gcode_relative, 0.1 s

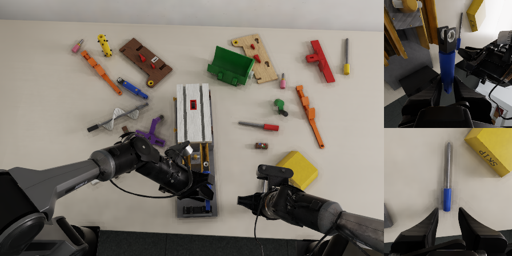R 114 -169 38, 11 -3 -99, -13 -99 1, 32. L 121 -7 112, -23 -68 -70, 1 -72 70, 19. Camera -3 12 840, 38 3 -93, 5 -100 -1

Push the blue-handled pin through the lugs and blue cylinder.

T1 G91 G1 X0.2 Y0.3 Z-2.5 A0.0 B0.0 C0.0 S33.2
T2 G91 G1 X0.0 Y0.0 Z0.0 A0.0 B0.0 C0.0 S5.5
